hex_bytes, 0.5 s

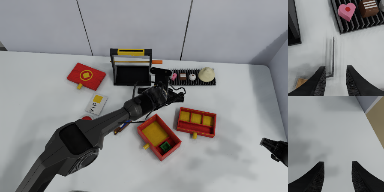R 402 676 187, 18 94 29, 85 0 -53, 35. L 73 769 453, 19 81 55, 97 -6 -25, 25. Camera 827, 0 87 50, 100 0 0

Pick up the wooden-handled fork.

800800800800800800A6D8257D08207E4813811BEB
